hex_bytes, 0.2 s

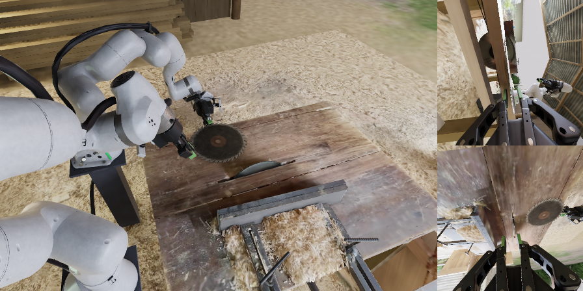R -94 645 590, 40 91 14, -33 0 94, 30. L -45 895 1012, 34 0 -94, 0 -100 0, 28. Camera 899, 0 72 69, 100 0 0

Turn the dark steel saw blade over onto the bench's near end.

800800800800800800A7D7FA7FC831800800800AE7
